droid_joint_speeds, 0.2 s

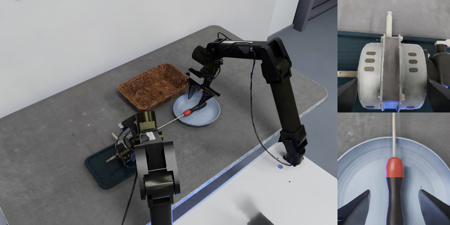R joints 6 117 97 -63 -29 -85, 407 -177 76, 1 49 -87, 100 3 3, 51. L joints -30 91 52 -14 -21 -25, 370 160 78, 65 2 -76, 4 -100 1, 71. Camera -310 533 996, 56 -45 -70, -63 -78 0

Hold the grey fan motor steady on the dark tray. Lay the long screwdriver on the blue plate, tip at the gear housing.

[-0.04, -0.08, 0.06, -0.13, 0.00, -0.02, 0.41, 0.00, 0.00, 0.00, 0.00, 0.00, 0.00, 0.37]
